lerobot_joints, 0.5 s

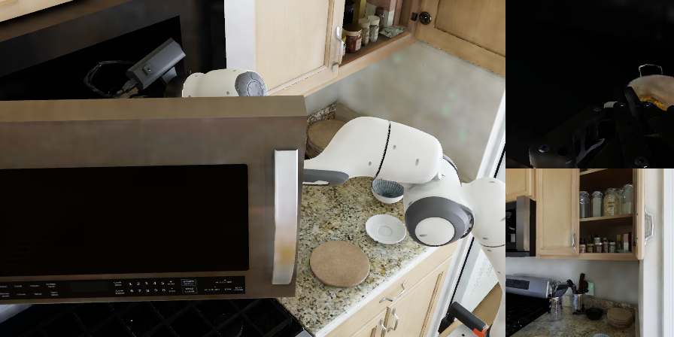R joints 39 37 7 -45 -33 144 -150, 687 592 674, 83 42 -38, 45 -89 1, 7. Camera -309 922 1353, 64 -42 -65, -55 -83 0
{"j1.pos": 39.2, "j2.pos": 37.0, "j3.pos": 7.1, "j4.pos": -44.9, "j5.pos": -32.6, "j6.pos": 144.5, "j7.pos": -149.7, "grip.pos": 8}

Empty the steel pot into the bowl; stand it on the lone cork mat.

{"j1.pos": 39.7, "j2.pos": 35.4, "j3.pos": 6.6, "j4.pos": -46.1, "j5.pos": -32.9, "j6.pos": 144.1, "j7.pos": -148.6, "grip.pos": 0}
